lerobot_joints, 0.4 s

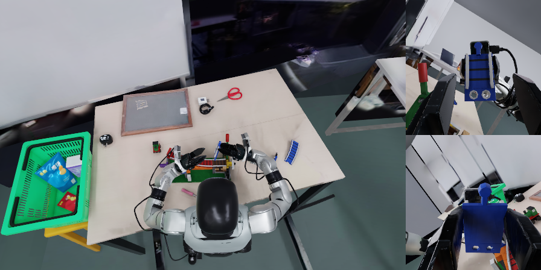R joints -35 -39 20 8 82 30 53, 304 -23 218, 16 95 27, 83 2 -55, 39. L joints -16 38 -12 -4 -78 19 -51, 286 49 204, 31 -85 43, -86 -6 51, 52. Camera -153 31 1095, 51 2 -86, -1 -100 -2
{"right_j1.pos": -35.1, "right_j2.pos": -38.8, "right_j3.pos": 20.0, "right_j4.pos": 8.1, "right_j5.pos": 81.6, "right_j6.pos": 30.3, "right_j7.pos": 52.8, "right_grip.pos": 48, "left_j1.pos": -15.6, "left_j2.pos": 38.1, "left_j3.pos": -11.6, "left_j4.pos": -3.6, "left_j5.pos": -78.3, "left_j6.pos": 18.9, "left_j7.pos": -51.5, "left_grip.pos": 63}

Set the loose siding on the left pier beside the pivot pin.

{"right_j1.pos": -32.9, "right_j2.pos": -31.7, "right_j3.pos": 18.7, "right_j4.pos": 7.1, "right_j5.pos": 82.4, "right_j6.pos": 23.2, "right_j7.pos": 51.4, "right_grip.pos": 0, "left_j1.pos": -16.0, "left_j2.pos": 37.9, "left_j3.pos": -12.1, "left_j4.pos": -3.7, "left_j5.pos": -78.1, "left_j6.pos": 18.8, "left_j7.pos": -51.7, "left_grip.pos": 64}
